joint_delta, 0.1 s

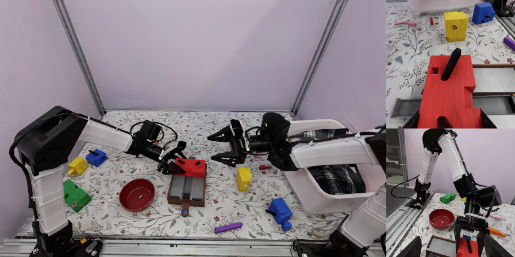R joints 37 92 43 46 -59 -10, 228 -45 237, -10 99 -2, 98 10 15, 73. L joints -32 112 60 0 52 43, 287 59 74, -11 -87 -49, -99 11 2, 60. Camera -172 9 649, 77 2 -64, 2 -100 -1

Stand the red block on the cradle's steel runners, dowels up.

R500500500500500500501 L503498491544481467459
